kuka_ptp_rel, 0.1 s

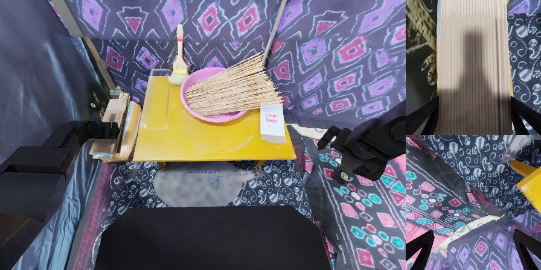R joints -40 64 66 -111 27 77 10, 413 -365 326, 13 -12 -98, 70 71 0, 99. L joints 32 -24 -10 26 18 -19 -29, 630 425 142, 49 -1 -87, -4 -100 -1, 85. Torso joints 300. Base. Camera 218 26 805, 50 -1 -86, -2 -100 0

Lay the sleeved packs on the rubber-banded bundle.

R: GRIP(99.9)
L: PTP_REL {A1 0.46, A2 0.11, A3 -0.27, A4 -1.39, A5 -0.34, A6 -0.26, A7 1.09}
L: GRIP(79.9)
